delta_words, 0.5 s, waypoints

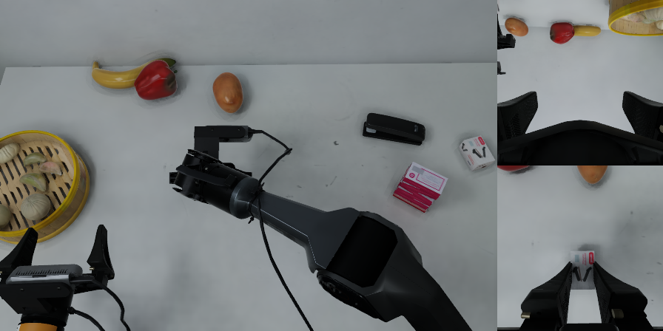R -92 784 345, -1 92 39, 100 1 -1, 31. L -293 634 188, -2 20 98, -100 3 -2, 100. Camera 830, -3 90 43, 100 3 0

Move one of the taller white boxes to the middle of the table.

R left 1 down 12 tipaway 1 tipright 1 close 2 L right 0
